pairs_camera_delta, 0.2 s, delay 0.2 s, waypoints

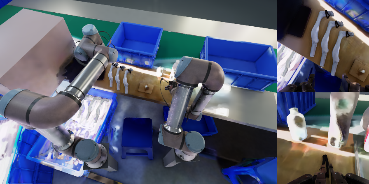R 281 -55 1262, 1 -33 94, 100 -1 -1, 9. L -212 -188 1046, 17 48 86, 95 -32 -1, 56. Camera 1066, -1 -53 -85

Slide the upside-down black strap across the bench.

R: position x=-14 y=+28 z=-15 rotation rx=-0.4 ry=+1.6 rz=+2.8 grip=-1 | L: position x=+0 y=+0 z=-1 rotation rx=+0.0 ry=-0.2 rz=+0.0 grip=+1
